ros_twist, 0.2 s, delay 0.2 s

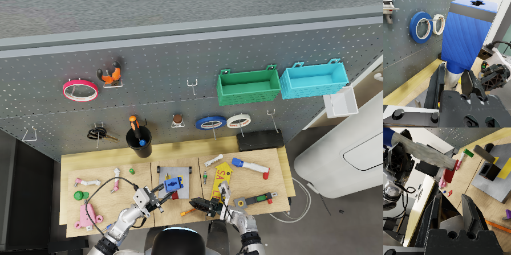R 207 -12 161, 24 96 -12, 42 -22 -88, 28. L 241 63 253, 67 -74 -8, -75 -66 -5, 24. Camera 75 -10 1257, 36 2 -93, 8 -100 1

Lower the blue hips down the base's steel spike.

right_twist: {linear: {x: 0.059, y: 0.053, z: -0.020}, angular: {x: -0.43, y: -0.99, z: -0.22}}
right_gripper: {position: 0.028}
left_twist: {linear: {x: 0.085, y: 0.018, z: -0.046}, angular: {x: 0.21, y: 0.10, z: -0.36}}
left_gripper: {position: 0.000}
